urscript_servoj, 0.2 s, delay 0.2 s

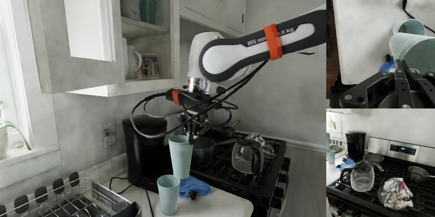R joints -15 -21 28 -124 10 113 91, 478 149 305, 13 3 -99, 98 16 13, 2. Camera 91 625 538, 73 -66 -19, -67 -74 -2
servoj([-0.2550, -0.3622, 0.4956, -2.1606, 0.1716, 1.9768, 1.5878])
rq_move(248)

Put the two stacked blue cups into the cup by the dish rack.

servoj([-0.2744, -0.3055, 0.4922, -2.1141, 0.1395, 1.9833, 1.5704])
rq_move(255)
